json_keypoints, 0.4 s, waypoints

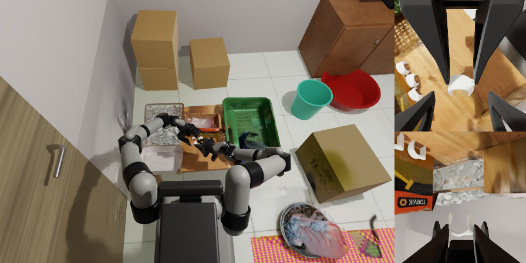R 417 -28 134, 51 71 -49, -81 59 1, 26. L 435 -2 137, -34 -46 -82, -81 59 0, 58. Camera -177 -12 1292, 50 -1 -86, -2 -100 0
{"right": {"points": [355.7, -112.4, 193.6, 435.3, -41.3, 134.0, 397.7, -14.2, 134.3]}, "left": {"points": [475.6, 53.1, 235.2, 403.8, 20.9, 136.6, 466.8, -24.9, 136.5]}}

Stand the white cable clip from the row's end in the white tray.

{"right": {"points": [353.5, -110.5, 193.9, 433.0, -40.2, 133.5, 397.3, -13.9, 133.4]}, "left": {"points": [475.7, 52.9, 236.3, 403.6, 20.5, 137.8, 467.0, -25.4, 137.6]}}
